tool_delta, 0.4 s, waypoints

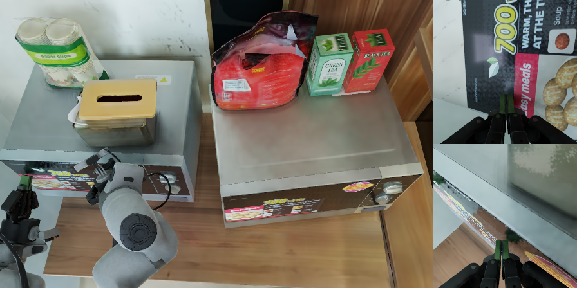R -343 881 390, -48 63 61, 79 1 61, 0. L -581 921 405, 21 -41 89, 8 91 40, 0. Camera 1122, -5 88 48, 100 6 0

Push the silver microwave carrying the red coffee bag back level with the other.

R485521451497495511501 L558485484502494537501
